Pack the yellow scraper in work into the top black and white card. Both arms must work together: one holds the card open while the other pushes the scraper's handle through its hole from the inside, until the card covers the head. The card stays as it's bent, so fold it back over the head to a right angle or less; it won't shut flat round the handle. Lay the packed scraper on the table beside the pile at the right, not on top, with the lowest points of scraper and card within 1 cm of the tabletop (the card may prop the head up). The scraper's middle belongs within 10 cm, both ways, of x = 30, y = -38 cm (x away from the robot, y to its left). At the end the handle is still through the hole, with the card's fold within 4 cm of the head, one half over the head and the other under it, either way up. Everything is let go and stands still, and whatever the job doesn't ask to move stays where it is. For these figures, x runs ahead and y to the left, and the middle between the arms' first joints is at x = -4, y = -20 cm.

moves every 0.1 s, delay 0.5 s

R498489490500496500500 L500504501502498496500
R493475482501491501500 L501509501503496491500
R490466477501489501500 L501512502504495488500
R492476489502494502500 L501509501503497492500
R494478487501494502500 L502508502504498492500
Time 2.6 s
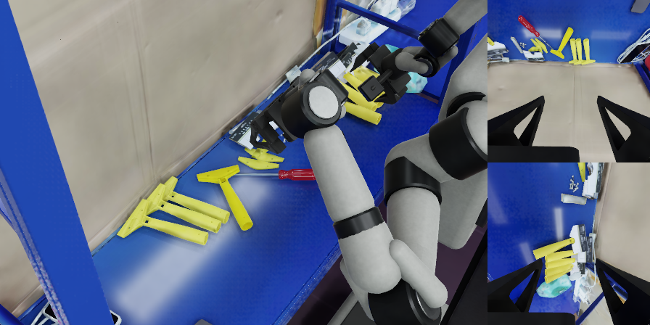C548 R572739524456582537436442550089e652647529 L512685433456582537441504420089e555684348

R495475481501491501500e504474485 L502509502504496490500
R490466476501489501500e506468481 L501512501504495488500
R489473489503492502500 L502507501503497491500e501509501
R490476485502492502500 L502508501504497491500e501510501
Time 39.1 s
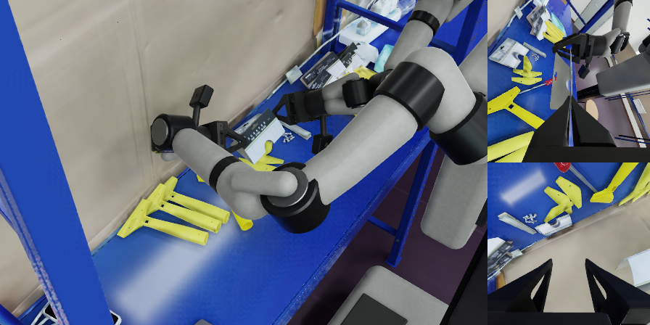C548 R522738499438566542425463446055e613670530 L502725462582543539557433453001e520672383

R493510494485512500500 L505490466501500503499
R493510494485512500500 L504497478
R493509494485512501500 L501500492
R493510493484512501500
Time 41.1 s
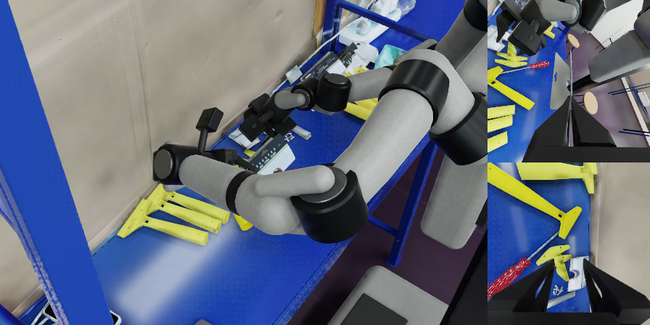C548 R505752490453588502432463564046e608712510 L506718438580546538560438449001e529654367

R497506493491506500500
R495505495491507500500
R494505496491508500500
R497504495494505500500
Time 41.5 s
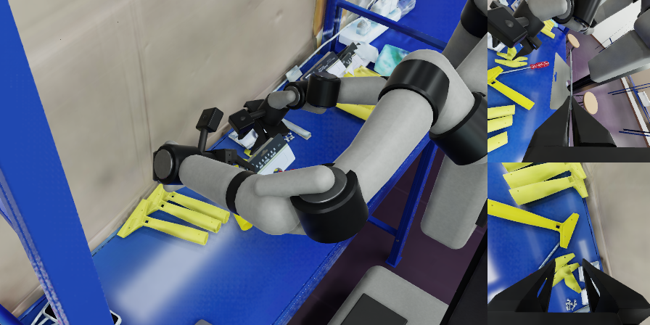C548 R502754488451587492445477580045e607719502 L506718438580546538560438449001e529654367

R498503496494505500500
R497503497493506500500
R495504497492507500500
R496505496492506500500 Le500495503
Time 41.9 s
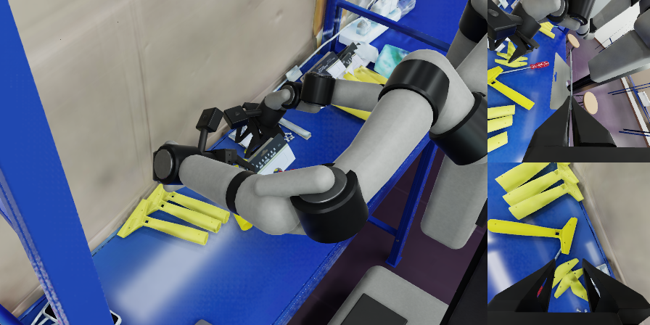C548 R500756486450585486454487588045e606722496 L506718438580546538560438449001e529654367

R498503497495503500500 Le500495503
R500502498 L497498501
L496497501
L500501499
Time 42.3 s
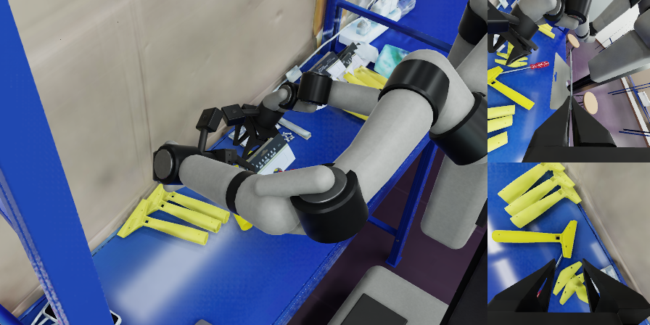C548 R498757485448583482460495592045e605724491 L506718438580546538560438449001e529654367

L501502499
hold
hold
hold
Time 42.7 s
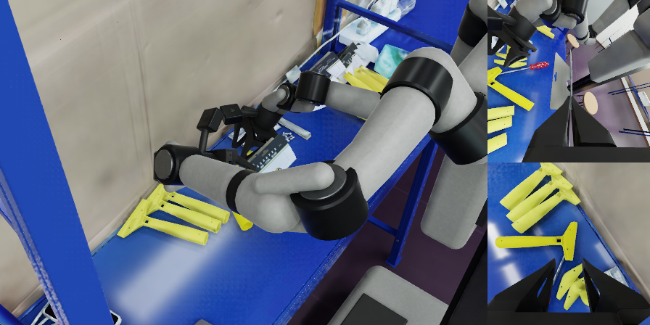C548 R498758485447582480464500593045e605725489 L506718439580546538560439448001e529653368

hold
R495510500
R491519499500498500500
R493518498
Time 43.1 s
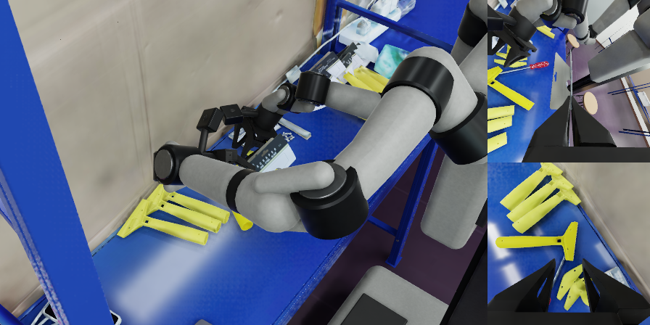C548 R498758484447582479464500593045e605725488 L506718438580546538559438449001e529653368

R495513498
R494510499
R495511499500499501500
R497509499
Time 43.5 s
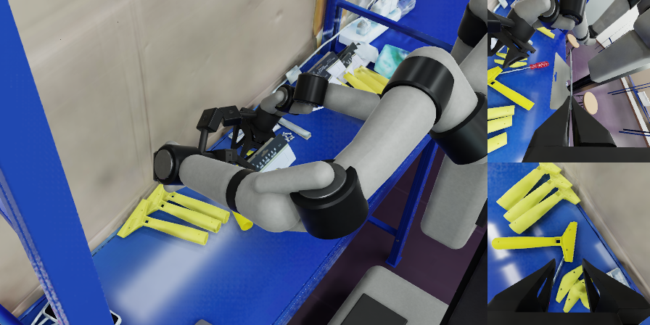C548 R496762485448583479463500593045e604725487 L506718438580546538559438448001e529653368

R498504500
R498503500
R498505500
R499508500
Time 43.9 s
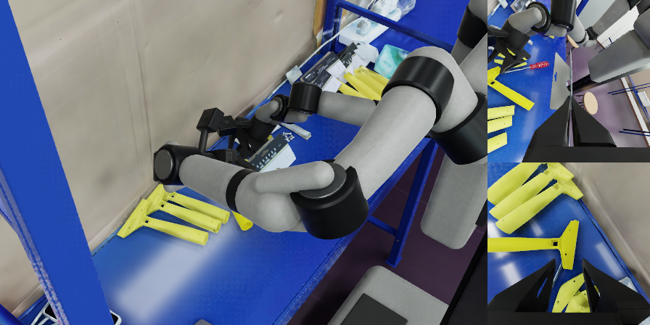C548 R494767484448583479462500593045e603726485 L506718438580546538559438448001e529653368

R500508499
R499505499
hold
hold
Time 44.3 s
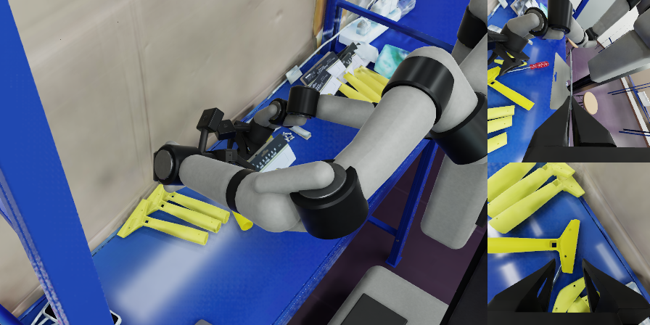C548 R494769484447582479462500593045e603726484 L506718438580546538559438448001e529653368

hold
hold
R500499501500499500465
R500499501500499500465
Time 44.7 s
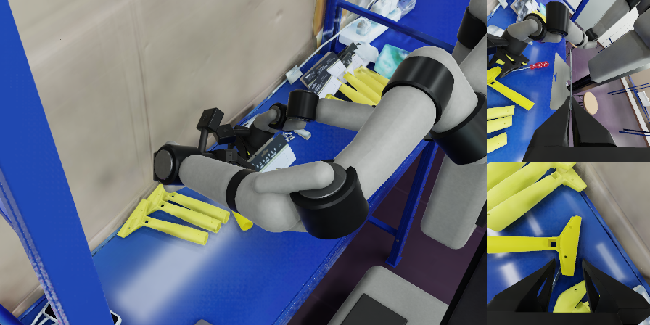C548 R494772483448582478462500593045e603726483 L506718438580546538559438448001e529653368

R500499501500500500479
R500499501500500500486
R500500500500500500486
R500500501500500500486
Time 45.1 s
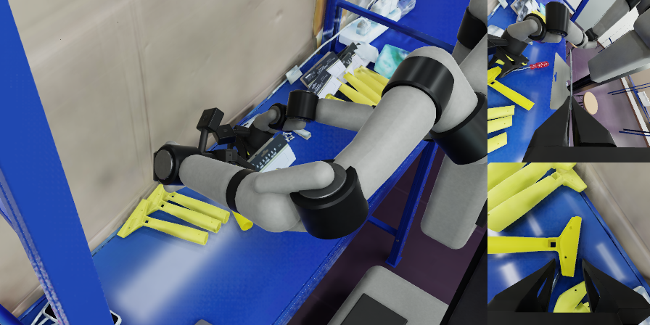C548 R494772483448582478462500592038e603726483 L506718438580546538559438448001e529653368

R501485501
R501471502
R502461505501498500490
R504462505502497500490
R512468512504491498490
R517472516505485496490
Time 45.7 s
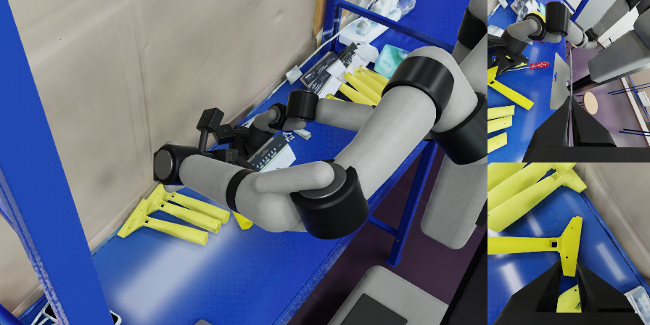C548 R494771484448582478462501593024e603726485 L506718438580546538559438448001e529653368

R512484515504490497490
R512484515504490497490
R519482512503486495490
R514483516504489497490
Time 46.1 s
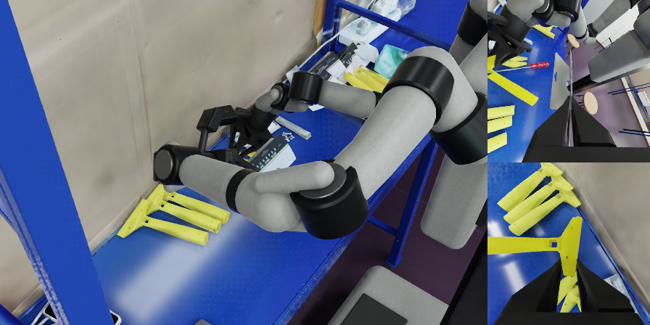C548 R495758485449582476459501591024e603723490 L506718438580546538559438448001e529653368

R512481517504489498490
R518480514503485496490
R515484516504489497490e508474529
R511483515504491498490e507473526 L510510502502500504499
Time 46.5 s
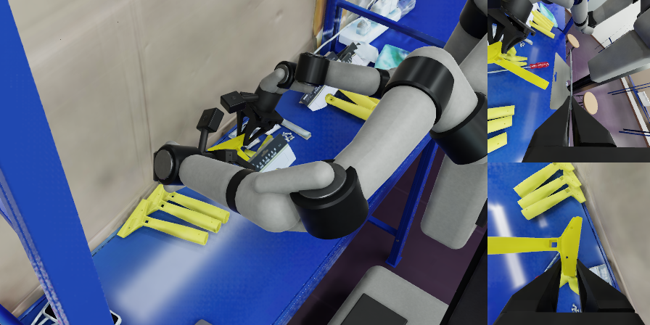C548 R502751491458586471444501583024e605717503 L506718438580546538559438448001e529653368

R514483516504489497490 L521520504505499507499
R515483515504488497490 L527522504505500505499
R509490508502493498490 L525524502504499505499
R503496503e502486509 L525525503504499507499
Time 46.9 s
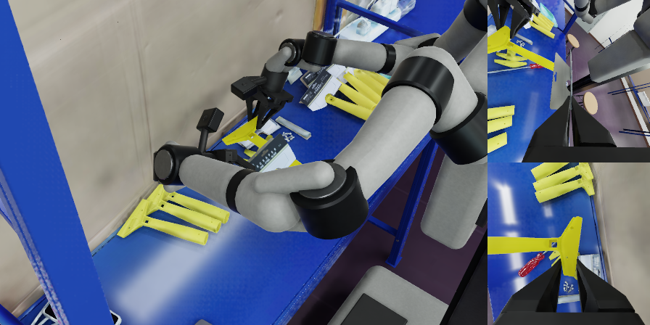C548 R508743497469589468430501571024e608708516 L506718438580546538559438448001e529653367

Re500487507 L526523502504499506499
R500499503 L525525501504499506499
R501502502 L526526502504499507499
R502503500 L526524502503499506499
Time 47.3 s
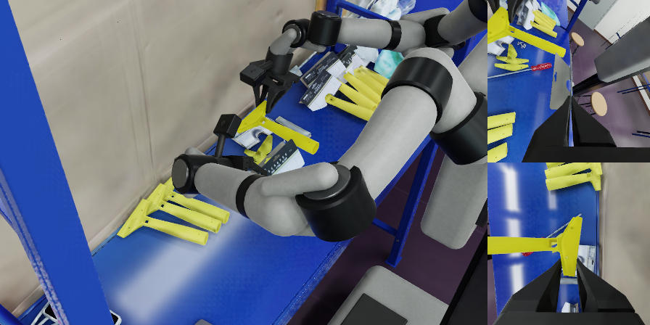C548 R512739502475591468422501562024e611700523 L513725441576550542565448445001e531652366

R501503499 L526522506504500506499
L525521511505500507499
Re500491504 L520514510503500504499
Re500491505 L516508513
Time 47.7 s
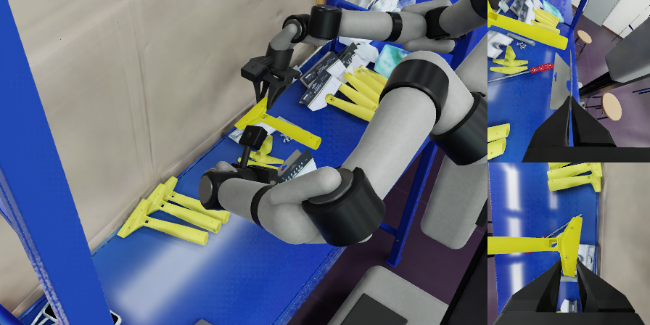C548 R513737503475591467421501561024e611697525 L523736444568555548572460443001e533652364

R500498502 L512504518
R499498502 L513503520
L509501516
L507501513
